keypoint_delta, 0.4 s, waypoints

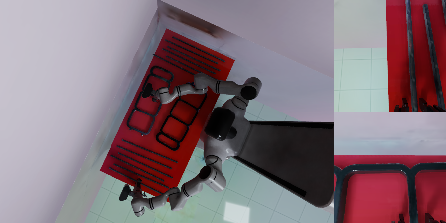R -90 1302 170, -23 97 10, 40 0 92, 44. L -216 1312 -455, -18 98 9, 44 0 90, 27. Camera 1326, 0 100 4, 100 0 0

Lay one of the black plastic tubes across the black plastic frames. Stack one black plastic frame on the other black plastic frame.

R500511500502499504498499496 L500500500498500496502500504
